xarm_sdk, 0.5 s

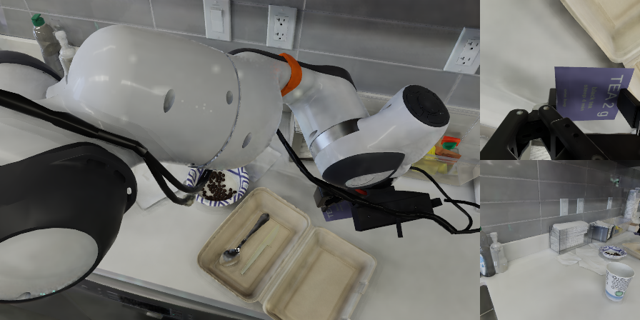R 496 -428 95, 17 14 -98, -49 87 4, 66. Camera 26 -351 735, 63 19 -76, 28 -96 0
arm.set_servo_cartesian([496.3, -428.3, 95.0, 177.6, 12.2, -151.1])
arm.set_gripper_position(630)

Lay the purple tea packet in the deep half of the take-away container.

arm.set_servo_cartesian([411.9, -307.6, 90.3, 180.0, 13.3, -115.1])
arm.set_gripper_position(248)
